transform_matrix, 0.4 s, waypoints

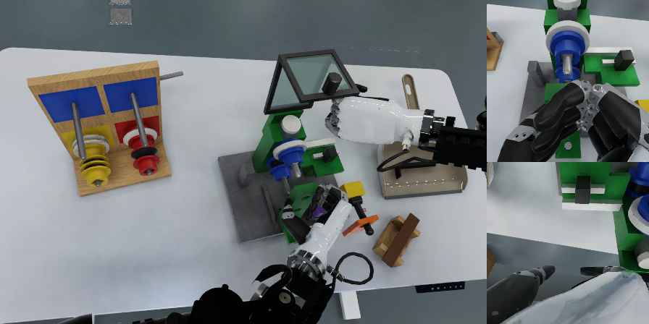R 488 -124 220, 60 0 -80, -15 98 -11, 31, tips -34 98 197, -38 153 215, -44 110 161, -64 116 153, -85 122 146. L 341 -47 135, 69 14 -71, 19 -98 0, 43, tips 40 101 193, 42 178 205, 46 120 151, 68 124 144, 89 128 137. Camera 146 195 762, 39 -19 -90, -7 -98 18
right matrix: -0.787 -0.150 0.599 0.488 -0.185 0.983 0.003 -0.124 -0.589 -0.109 -0.801 0.220; gripper: 0.031; thumb: -0.034 0.098 0.197; index: -0.038 0.153 0.215; middle: -0.044 0.110 0.161; ring: -0.064 0.116 0.153; little: -0.085 0.122 0.146
left matrix: 0.697 0.194 0.690 0.341 0.137 -0.981 0.137 -0.047 0.703 -0.001 -0.711 0.135; gripper: 0.043; thumb: 0.040 0.101 0.193; index: 0.042 0.178 0.205; middle: 0.046 0.120 0.151; ring: 0.068 0.124 0.144; little: 0.089 0.128 0.137

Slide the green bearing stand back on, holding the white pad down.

right matrix: -0.786 -0.151 0.599 0.487 -0.186 0.983 0.003 -0.114 -0.589 -0.109 -0.801 0.220; gripper: 0.000; thumb: -0.032 0.107 0.190; index: -0.038 0.137 0.210
left matrix: 0.698 0.194 0.689 0.341 0.136 -0.981 0.137 -0.047 0.703 -0.002 -0.711 0.135; gripper: 0.028; index: 0.042 0.177 0.205
